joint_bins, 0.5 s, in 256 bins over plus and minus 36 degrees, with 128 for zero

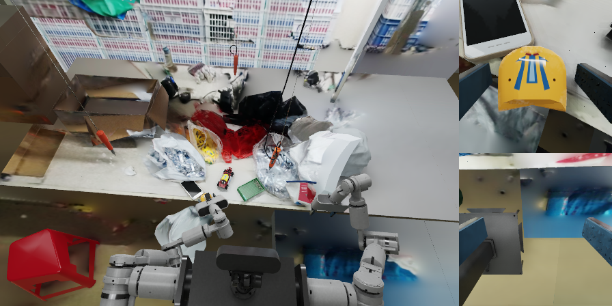R joints -49 57 79 -101 47 131 22, 408 -416 126, 0 2 -100, -1 -100 -2, 94. L joints -103 -107 154 -82 39 101 -84, 492 195 21, 60 30 -74, 46 -89 0, 83. Camera -95 47 1376, 56 2 -83, 7 -100 2

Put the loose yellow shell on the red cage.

128 128 128 128 128 128 128 255 128 128 128 128 128 128 128 180
